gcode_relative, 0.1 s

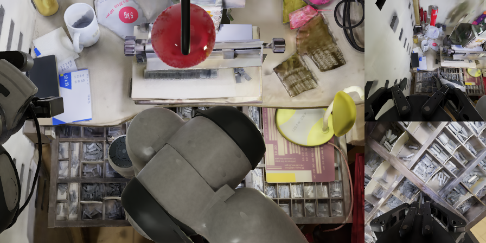R 344 129 -117, 11 1 -99, -73 -68 -9, 15. L 350 281 391, 47 -1 -88, 4 -100 3, 89. Camera 67 1 1153, 31 0 -95, 2 -100 0

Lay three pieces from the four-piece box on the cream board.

T1 G91 G1 X0.0 Y0.0 Z0.0 A0.0 B0.0 C0.0 S14.8
